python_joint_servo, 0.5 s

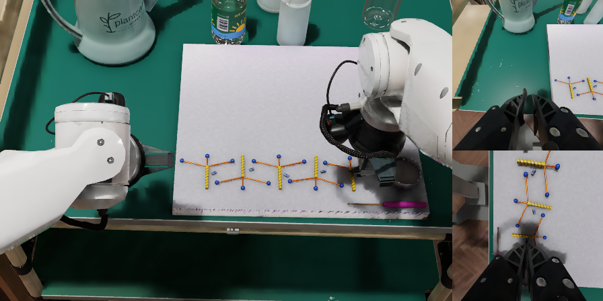R joints -8 -73 -18 -38 16 12 67, 567 -178 30, 4 0 -100, 99 13 4, 3. L joints 31 -45 -17 -99 -120 29 67, 519 170 95, 50 3 -86, 5 -100 0, 12. Camera 26 14 870, 56 1 -83, 4 -100 1
right.servo_j([-0.146, -1.271, -0.321, -0.656, 0.276, 0.202, 1.175])
right.gripper.move(0.003)
left.servo_j([0.538, -0.778, -0.295, -1.728, -2.102, 0.506, 1.174])
left.gripper.move(0.012)

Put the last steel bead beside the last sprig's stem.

right.servo_j([-0.148, -1.278, -0.321, -0.643, 0.276, 0.194, 1.181])
right.gripper.move(0.018)
